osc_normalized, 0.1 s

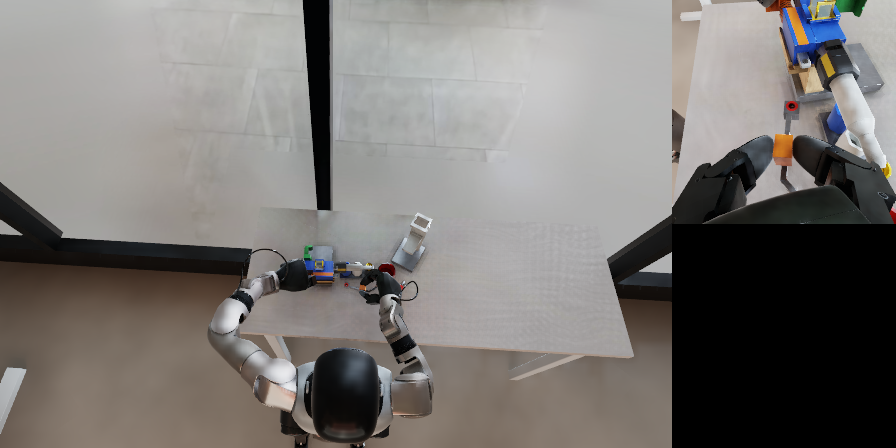R 324 -48 89, 11 75 -66, 99 -13 1, 13, tips -11 73 126, -11 94 124, -47 42 59. L 333 148 110, 39 3 -92, 8 -100 0, 15, tips 5 72 123, 6 94 129, 45 42 56. Camera -99 14 1254, 48 3 -88, 6 -100 1

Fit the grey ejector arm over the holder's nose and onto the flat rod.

[0.040, -0.011, 0.054, 0.014, 0.021, 0.097, 1.00, 0.000, 0.000, 0.000, 0.000, 0.000, 0.000, 0.000, 0.000, 0.000, 0.000, 0.000, 0.000, 0.000, 0.000, 0.000, 1.00, 0.000, 0.000, 0.000, 0.000, 0.000, 0.000, 0.000, 0.000, 0.000]
